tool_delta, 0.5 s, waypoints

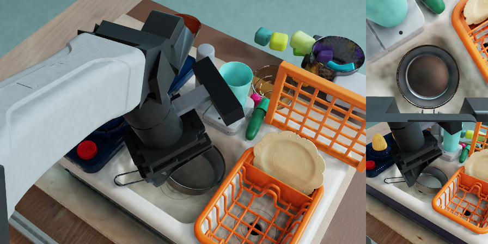R -43 525 288, 25 96 10, 41 -1 -91, 30. Camera 552, 0 81 59, 100 0 0

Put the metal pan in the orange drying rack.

R502503487500500500470
